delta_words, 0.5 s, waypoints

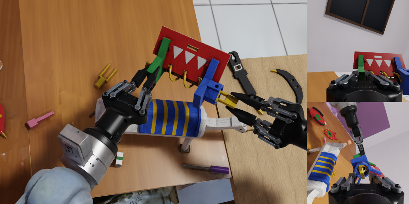R 238 591 228, -83 25 50, 2 -88 47, 32. L 89 610 297, 52 10 85, 83 -27 -48, 14. Camera 872, 13 93 35, 99 -14 0

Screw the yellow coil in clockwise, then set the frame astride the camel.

R left 2 up 2 near 2 tipaway 12 ccw 4 tipright 6 close 32 L close 14
